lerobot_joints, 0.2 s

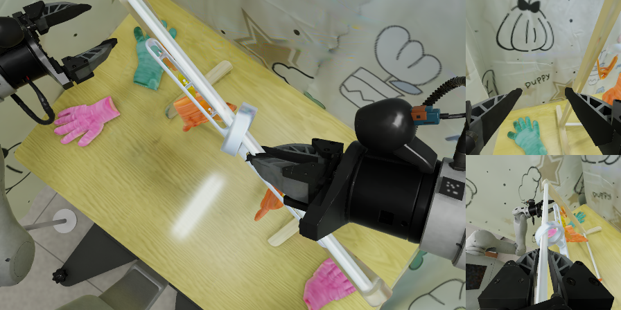R joints 39 -54 -44 -72 100 42 81, 425 -44 458, -26 81 -53, 77 -16 -62, 14. L joints 93 -83 -124 -127 4 49 -53, 464 305 309, 93 -25 -26, -25 -97 3, 82. Camera 382 -48 783, 9 7 -99, 60 -80 -1
{"right_j1.pos": 39.2, "right_j2.pos": -54.3, "right_j3.pos": -44.5, "right_j4.pos": -72.3, "right_j5.pos": 99.8, "right_j6.pos": 42.0, "right_j7.pos": 80.5, "right_grip.pos": 17, "left_j1.pos": 93.4, "left_j2.pos": -83.2, "left_j3.pos": -124.4, "left_j4.pos": -126.6, "left_j5.pos": 4.0, "left_j6.pos": 49.2, "left_j7.pos": -52.9, "left_grip.pos": 100}

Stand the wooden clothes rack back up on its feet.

{"right_j1.pos": 37.5, "right_j2.pos": -56.2, "right_j3.pos": -44.4, "right_j4.pos": -68.9, "right_j5.pos": 97.8, "right_j6.pos": 39.1, "right_j7.pos": 80.0, "right_grip.pos": 0, "left_j1.pos": 93.4, "left_j2.pos": -83.2, "left_j3.pos": -124.4, "left_j4.pos": -126.6, "left_j5.pos": 4.0, "left_j6.pos": 49.2, "left_j7.pos": -52.9, "left_grip.pos": 100}
